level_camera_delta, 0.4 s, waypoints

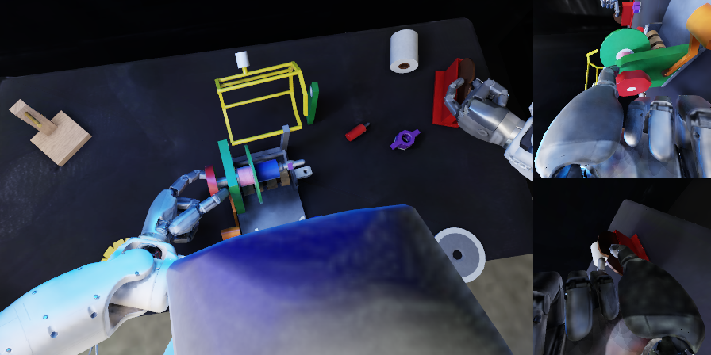R 427 708 395, 6 22 97, 99 9 -9, 21, tips -46 -79 200, -43 -108 199, -26 -75 100, -5 -78 94, 13 -85 83. L -98 696 159, 85 26 46, -50 69 53, 67, tips -52 59 199, -54 142 200, -25 76 99, -4 78 94, 15 84 84. Camera 814, 0 97 26, 100 0 0

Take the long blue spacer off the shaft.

R445469445524485469503t500499500 L500500500500500500491t500499500i500501500
